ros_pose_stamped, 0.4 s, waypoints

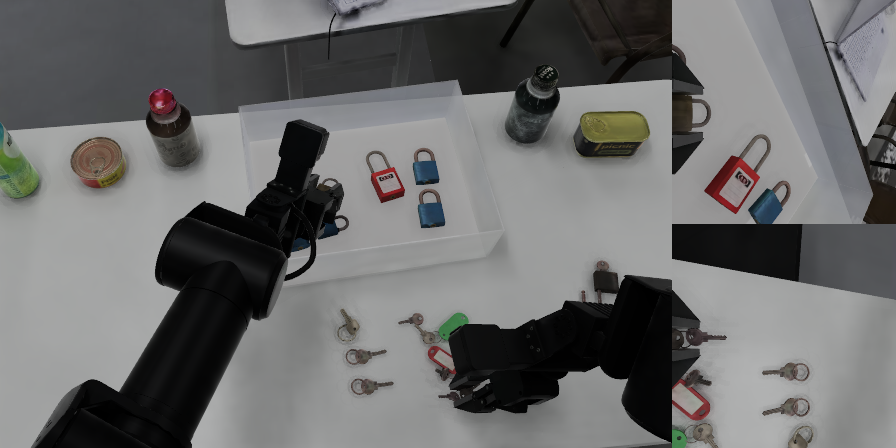R 338 -129 48, -2 47 -88, 100 5 0, 16. L 652 17 47, 66 -40 -63, -52 -85 0, 29. Camera 142 55 870, 48 -5 -88, -11 -99 0
right_pose: {position: {x: 0.3384, y: -0.1290, z: 0.0482}, orientation: {x: -0.670, y: -0.702, z: -0.168, w: 0.173}}
right_gripper: {position: 0.0158}
left_pose: {position: {x: 0.6520, y: 0.0175, z: 0.0472}, orientation: {x: 0.870, y: -0.246, z: 0.411, w: 0.115}}
left_gripper: {position: 0.0290}

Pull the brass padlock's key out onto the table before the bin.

right_pose: {position: {x: 0.3368, y: -0.1239, z: 0.0385}, orientation: {x: -0.670, y: -0.700, z: -0.171, w: 0.178}}
right_gripper: {position: 0.0000}
left_pose: {position: {x: 0.6571, y: 0.0120, z: 0.0419}, orientation: {x: 0.870, y: -0.249, z: 0.409, w: 0.116}}
left_gripper: {position: 0.0177}
